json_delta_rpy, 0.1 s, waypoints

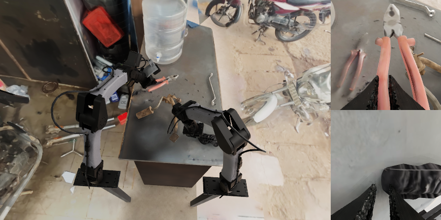R 246 -180 23, -3 -41 -91, -18 -90 41, 21. L 493 74 159, 37 -60 -71, -85 -53 0, 15. Camera -162 -9 922, 53 1 -85, 6 -100 2

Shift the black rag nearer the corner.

{"right": {"position": {"x": 3.3, "y": -2.4, "z": -16.7}, "rotation": {"roll": -0.4, "pitch": -1.2, "yaw": 0.2}, "grip": 0.00}, "left": {"rotation": {"roll": -0.2, "pitch": 0.3, "yaw": -0.3}, "grip": 0.00}}
